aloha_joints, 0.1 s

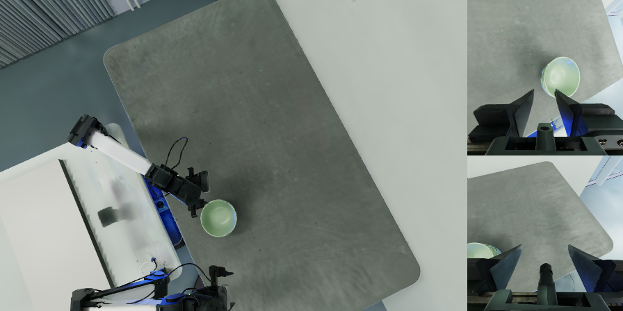R joints -24 51 46 -43 -2 0, 246 -409 182, 59 -25 -77, -40 -92 0, 88. L joints -57 112 98 -45 -4 -39, 290 -103 150, 31 -39 -87, -32 -90 29, 41. Camera 389 -144 1246, 5 12 -99, 90 -43 -1
[-0.992, 1.959, 1.712, -0.780, -0.067, -0.680, 0.47, -0.420, 0.895, 0.803, -0.752, -0.032, 0.000, 1.00]

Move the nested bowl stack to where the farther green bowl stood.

[-0.995, 1.961, 1.705, -0.791, -0.085, -0.677, 0.48, -0.420, 0.895, 0.803, -0.752, -0.032, 0.000, 1.00]
